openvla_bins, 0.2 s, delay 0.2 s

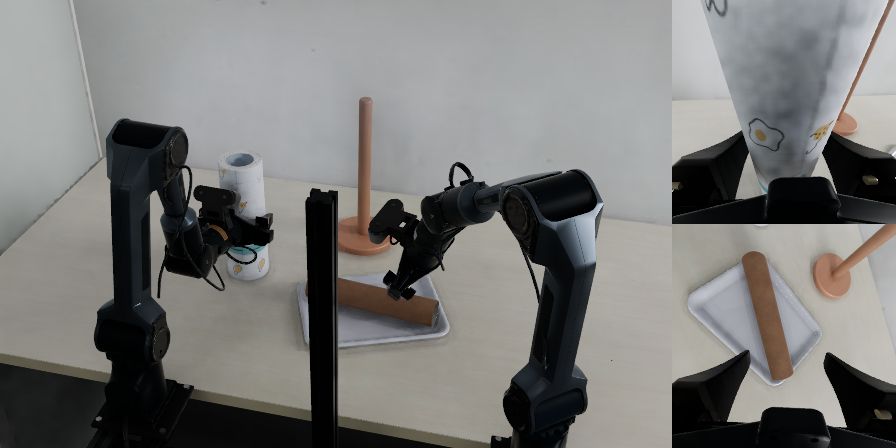R 129 82 1316, -17 45 88, 58 -67 46, 99. L -172 -15 1457, 31 -33 89, 95 17 -27, 85. Camera 906, 0 -84 -55

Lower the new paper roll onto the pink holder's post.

136 120 118 145 131 152 254 127 120 123 128 128 128 192
